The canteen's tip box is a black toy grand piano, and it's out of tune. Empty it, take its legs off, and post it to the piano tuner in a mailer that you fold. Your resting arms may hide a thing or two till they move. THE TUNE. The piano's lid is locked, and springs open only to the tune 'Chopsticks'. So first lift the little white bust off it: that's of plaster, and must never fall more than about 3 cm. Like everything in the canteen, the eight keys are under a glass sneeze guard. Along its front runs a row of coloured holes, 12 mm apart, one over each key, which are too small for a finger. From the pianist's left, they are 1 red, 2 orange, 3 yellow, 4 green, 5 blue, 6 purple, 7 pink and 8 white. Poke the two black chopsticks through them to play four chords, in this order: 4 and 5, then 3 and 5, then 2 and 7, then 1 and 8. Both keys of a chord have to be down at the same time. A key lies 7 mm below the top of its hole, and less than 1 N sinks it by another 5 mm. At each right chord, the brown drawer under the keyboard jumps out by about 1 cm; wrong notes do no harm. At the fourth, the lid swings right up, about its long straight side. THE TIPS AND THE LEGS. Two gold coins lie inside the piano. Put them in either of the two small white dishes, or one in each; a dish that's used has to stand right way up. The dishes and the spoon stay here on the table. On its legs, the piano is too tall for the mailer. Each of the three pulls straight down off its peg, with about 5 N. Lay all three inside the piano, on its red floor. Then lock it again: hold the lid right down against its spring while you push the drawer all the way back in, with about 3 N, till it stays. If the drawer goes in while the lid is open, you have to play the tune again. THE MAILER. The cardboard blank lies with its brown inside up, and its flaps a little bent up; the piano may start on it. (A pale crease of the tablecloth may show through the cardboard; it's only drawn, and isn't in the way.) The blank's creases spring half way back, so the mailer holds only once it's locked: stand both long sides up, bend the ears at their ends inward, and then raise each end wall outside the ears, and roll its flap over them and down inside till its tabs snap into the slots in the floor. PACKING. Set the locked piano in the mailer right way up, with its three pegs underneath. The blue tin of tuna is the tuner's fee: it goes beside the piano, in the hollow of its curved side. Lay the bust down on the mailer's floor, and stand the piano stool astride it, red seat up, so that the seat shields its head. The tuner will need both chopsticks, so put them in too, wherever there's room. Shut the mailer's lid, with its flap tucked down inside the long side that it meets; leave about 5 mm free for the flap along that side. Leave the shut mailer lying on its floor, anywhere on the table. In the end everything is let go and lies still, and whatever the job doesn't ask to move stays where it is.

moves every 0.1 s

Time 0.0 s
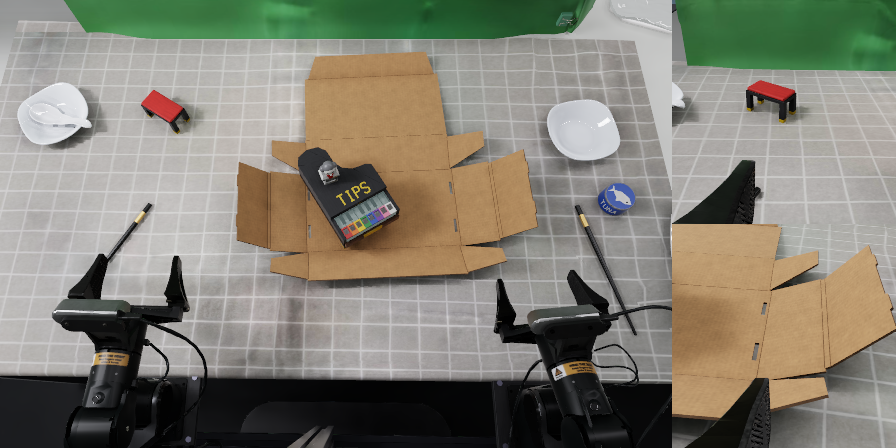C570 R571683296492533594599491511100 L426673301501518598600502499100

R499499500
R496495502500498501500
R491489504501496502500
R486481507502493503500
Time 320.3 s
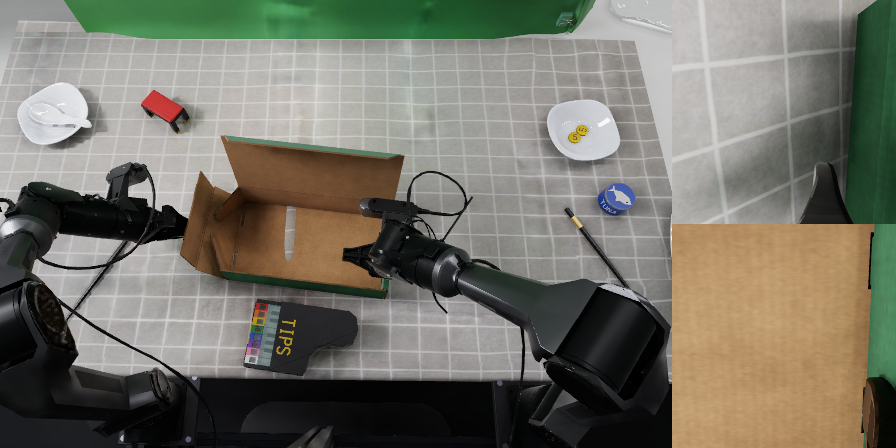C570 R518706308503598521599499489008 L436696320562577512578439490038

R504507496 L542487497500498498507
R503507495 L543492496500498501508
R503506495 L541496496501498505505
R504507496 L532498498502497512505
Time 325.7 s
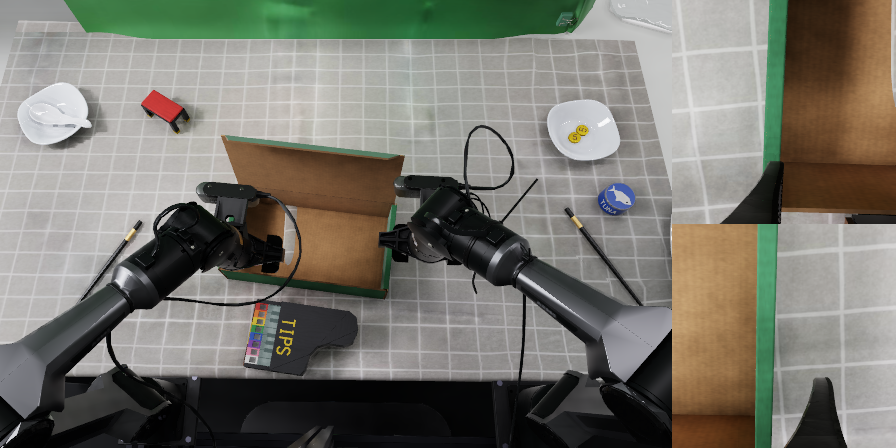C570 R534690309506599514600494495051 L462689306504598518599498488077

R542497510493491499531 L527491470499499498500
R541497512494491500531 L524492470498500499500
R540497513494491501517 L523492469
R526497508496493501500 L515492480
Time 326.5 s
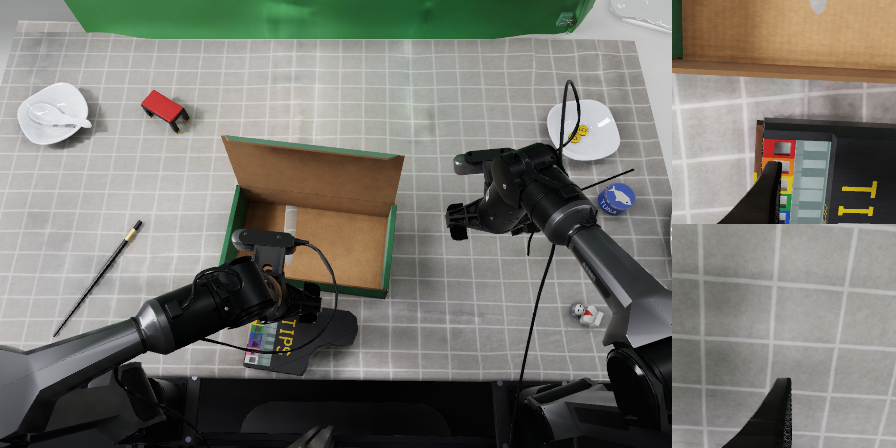C570 R558690317505600503599495511082 L476688287505599513599496488078

R536498521499491503500 L511494463499499500500
R536498522499491503500 L509494463
R536498522500491503500 L505498463500499502500
R537498521500492503500 L502501463
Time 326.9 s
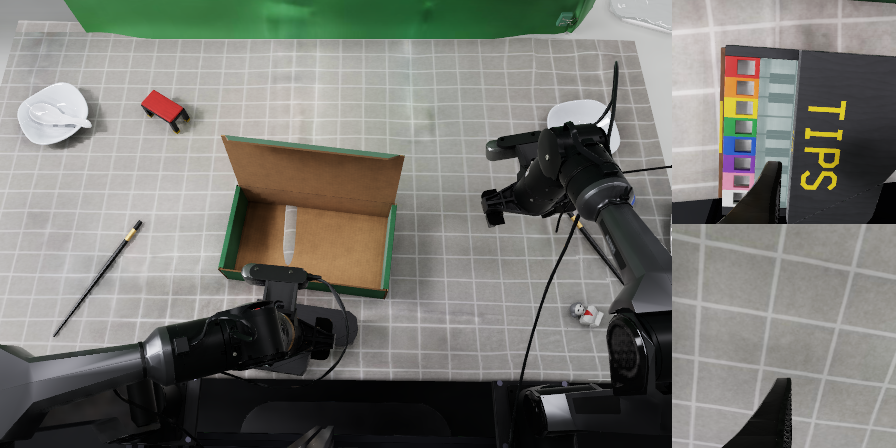C570 R570691323502600502598497518082 L479688276505599512599496489078

R537498521501492503500 L499503463500499503500
R538498520502492503500 L498502476
R538499518502492503500 L497499489
R539499518503492503500 L497499498
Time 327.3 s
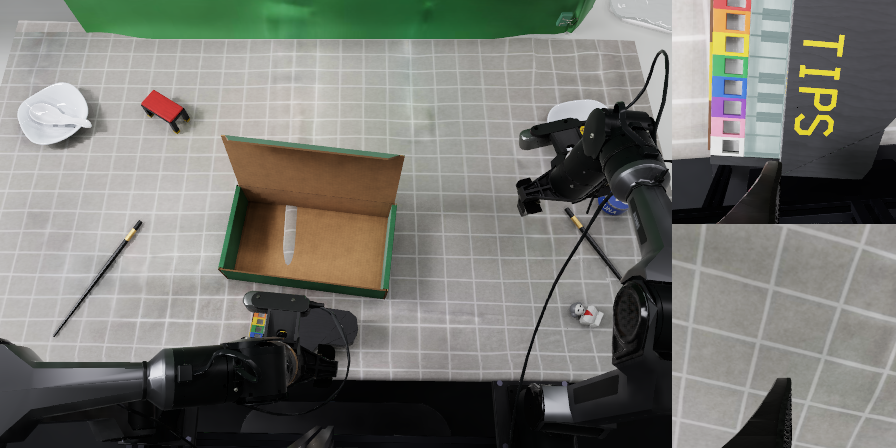C570 R585691330499600502596500527082 L480689267503599512599498490078

R539499517503493502500 L496499500
R540499516504493501500 L496499500
R541499516504493501500 L497499500
R541500515504493501500 L497498500
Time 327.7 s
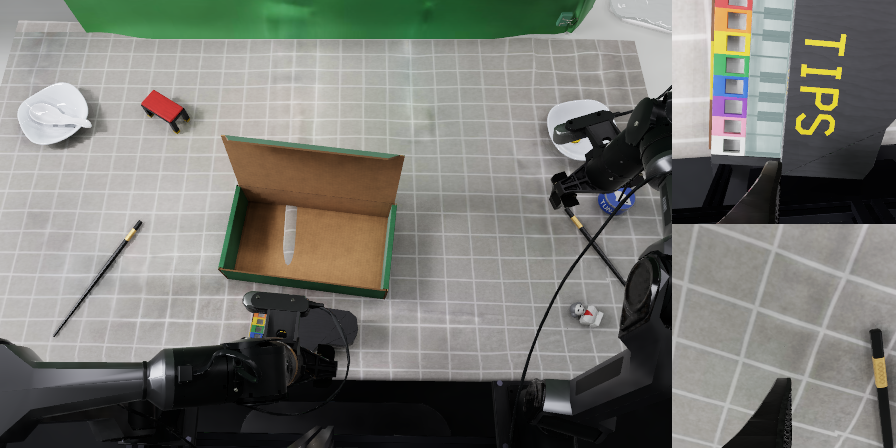C570 R597692333498600504595501533082 L480689267503599512599498490078

R542500514504494500500 L497498500
R539500512504494500500 L497498500
R528499509504496500500 L497498500
R523499508504496500500 L497498500
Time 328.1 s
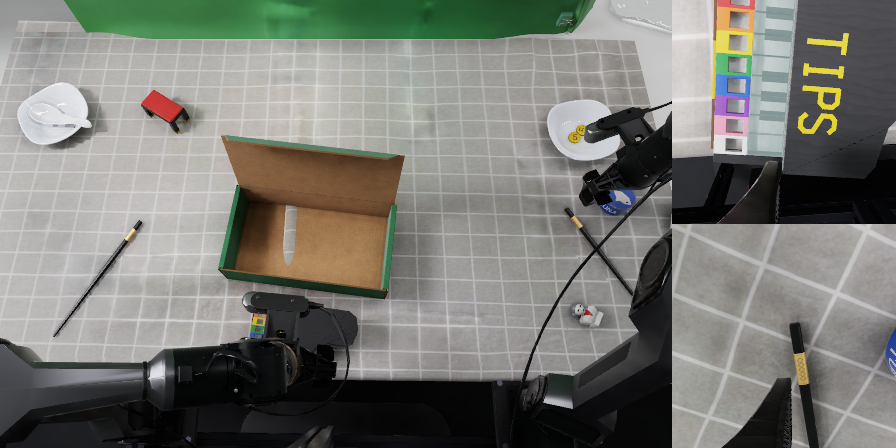C570 R611694336497600506592500538082 L479689267503599512599499490078

R520499507504497500500 L498498500
R519499507504497500500
R517499507504498499500
R514499508504498499500
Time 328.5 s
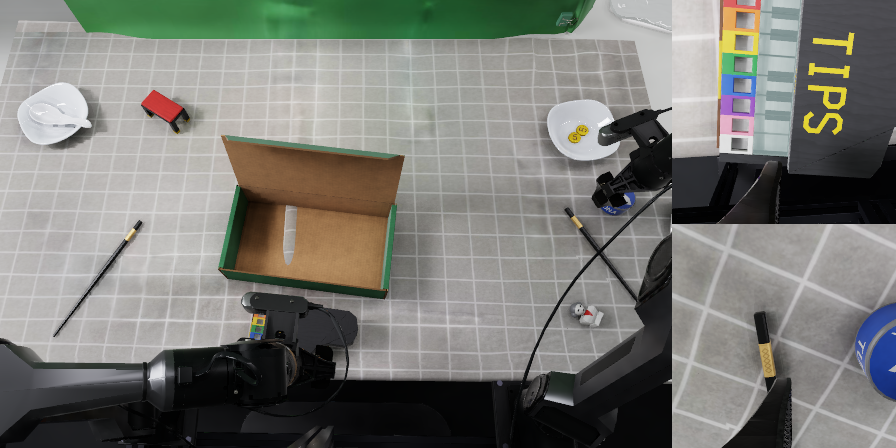C570 R616695336497600507591500541082 L479689266502599512599500490078

R512498508503498499500
R511498507503499500500
R510497507503499500500
R510497506503499500500
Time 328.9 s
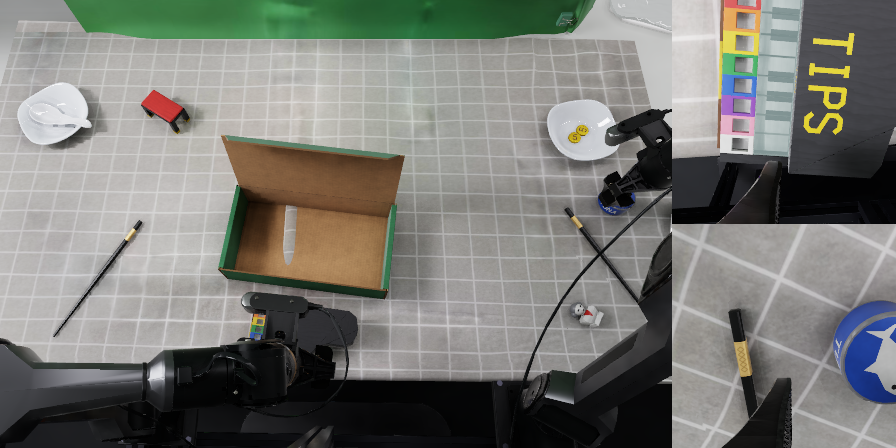C570 R620696337497600507591499542082 L479689267502599512599500490078

R509497506503499499500
R506496505503499500500
R504496505503499500500
R503496505503499500500
